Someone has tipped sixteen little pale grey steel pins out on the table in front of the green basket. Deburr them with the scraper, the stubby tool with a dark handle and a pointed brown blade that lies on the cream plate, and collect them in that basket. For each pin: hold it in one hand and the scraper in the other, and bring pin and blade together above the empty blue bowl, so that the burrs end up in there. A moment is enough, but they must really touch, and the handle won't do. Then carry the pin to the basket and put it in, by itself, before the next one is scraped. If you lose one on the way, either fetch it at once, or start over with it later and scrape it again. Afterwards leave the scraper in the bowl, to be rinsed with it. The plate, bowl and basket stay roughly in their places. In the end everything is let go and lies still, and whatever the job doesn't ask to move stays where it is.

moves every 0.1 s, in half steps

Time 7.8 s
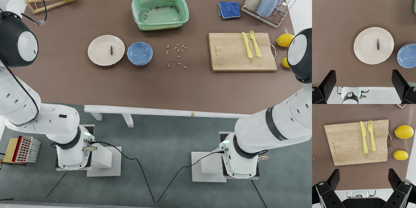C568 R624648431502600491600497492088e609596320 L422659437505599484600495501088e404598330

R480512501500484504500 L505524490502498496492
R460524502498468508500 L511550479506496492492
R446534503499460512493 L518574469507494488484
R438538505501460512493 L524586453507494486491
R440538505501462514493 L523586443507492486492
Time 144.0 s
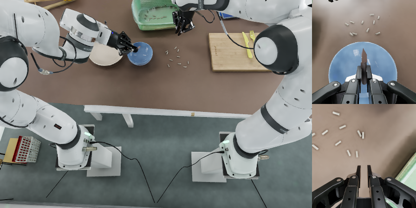C568 R532711433480597489430493571015e593604338 L479711408576564504505500400011e404595317

R495514484502488502500
R495510488502490502500
R496510492502490500500
R496510492502488500500
R494512492502486498500
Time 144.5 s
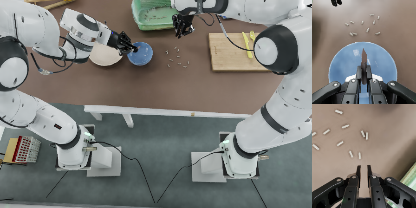C568 R532714431481598489428494569015e593604338 L479711408576564504505500400011e404595317

R492514494502486498500
R490510497502488500500
R490506499502490502500
R492504500500492502500
R494500500500492502500
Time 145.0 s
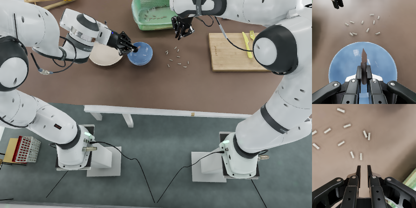C568 R532716431483598489426495567015e592605338 L479711408576564504505500400011e404595317

R492500500500492502500
R492500500500492502500
R492500500500494502500
R492500500500494502500
R492500500500494502500
R492500500500494502500
R492500500500494502500
R492500500500494502500
R492498502
R494498502
R496498504
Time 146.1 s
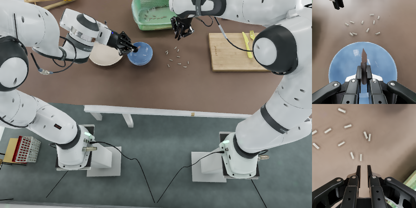C568 R531716430483598489424494565015e592605338 L479711408576564504505500400011e404595317

R496498504
R496498504
R496498504
R496498504
R496498504
R498498504
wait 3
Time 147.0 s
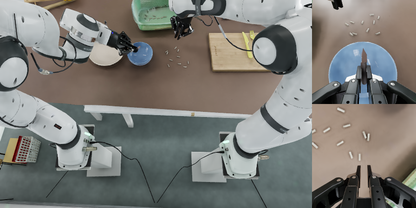C568 R531716431483598489424494564015e592605339 L479711408576564504505500400011e404595317

hold
R502520496504500494500
R502538494505500490500
R502542492507500488500
R499546488507502488500
R501542488509504486500
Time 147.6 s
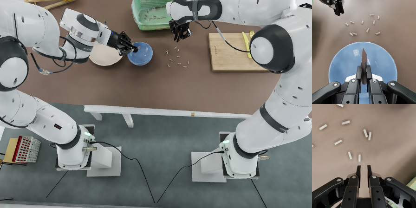C568 R531721431488599492422496563015e591606340 L479711408576564504505500400011e404595317

R505534490509506486500
R507528490509506488500
R510520491507506490500
R512518491507504490500
R514518493507504488500
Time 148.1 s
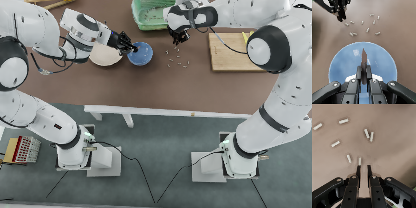C568 R530726430493600495422498563015e589607341 L479711408576564504505500400011e404595317

R512520493509504488500
R510522491509506488500
R508516492507506490500
R508510492506506494500
R510504495504504496500
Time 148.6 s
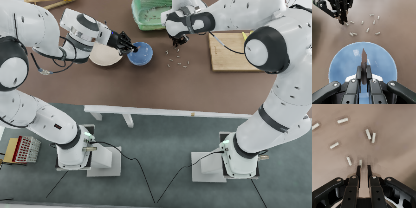C568 R530729429498600498422500563015e588607341 L479711408576564504505500400011e404595317

R512502497504504496500
R512502497504504496500
R510502495504504496500
R510502495504504496500
R510502495504504498500
R510502495502506498500
R510502493502506498500
R508502494502506498500
R508502494502504498500
R508502494502504498500
R508502494502504498500
R508502494502504498500
R508502494502504498500
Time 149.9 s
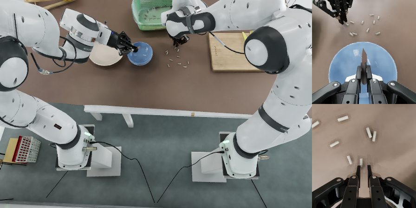C568 R531729430499600499422500563015e588607341 L479711408576564504505500400011e404595317

R508500494
R506498494
R504496496
R504494496
R504494498
R506494498
R506494498
R506494498
R504494498
R504498498
R504500496
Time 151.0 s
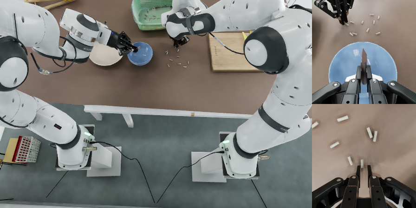C568 R531730430499600499423500564015e587607341 L479711408576564504505500400011e404595317

R504504496
R504506498
R504508498
R502508500
R502506500
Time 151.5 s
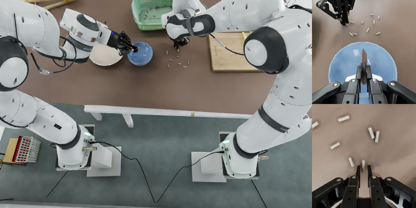C568 R532731429499600499423500564015e587607341 L479711408576564504505500400011e404595317

R500504500
hold
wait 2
R500502502502502498492
R500502502500500498492
R500502500500500500486
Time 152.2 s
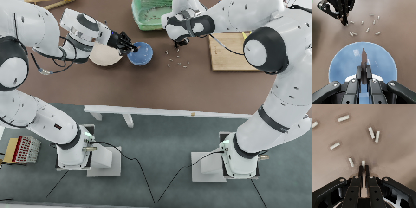C568 R532731429500600500423500564007e587607341 L479711408576564504505500400011e404595317

R500502500500500500493
R500502500500500500494
R500500502
R500494500
R500488500
R490468495499514510497
R481448489497526520497
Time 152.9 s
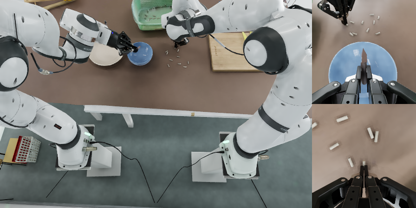C568 R531730429499600500425499566004e587607340 L479711408576564504505500400011e404595317

R459436474495536528497
R444430459494538530497
R452444454493530524497
R447448449493530526497
R441450445491534528497
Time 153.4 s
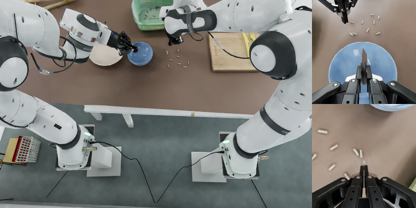C568 R522722425485599500440491579004e588604335 L479711408576564504505500400011e404595317

R452458454491530524497
R449456451489530525497
R443454449487532527497
R452460454489528525497
R445462451489528525497
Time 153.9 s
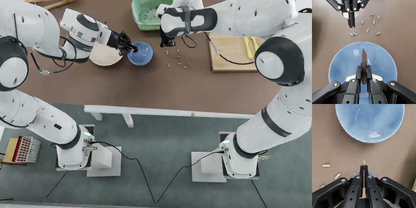C568 R510715417469595499460488591004e589601330 L479711408576564504505500400011e404595317

R439464447487532527497
R448468453487526523497
R442472459485528523497
R440474467485528523497
R441478475487526523497
